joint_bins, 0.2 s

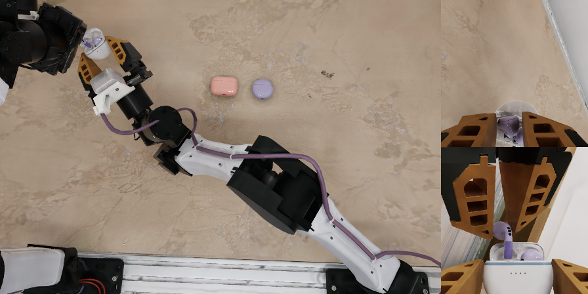R joints 59 150 104 75 18 -35, 387 244 214, 70 57 44, 42 -82 39, 49. L joints -3 86 86 -54 2 -65, 387 276 244, 59 -5 -81, 70 -48 54, 15. Camera 18 16 802, 31 0 -95, 4 -100 1

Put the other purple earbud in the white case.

128 128 128 128 128 128 116 127 127 125 130 128 128 32
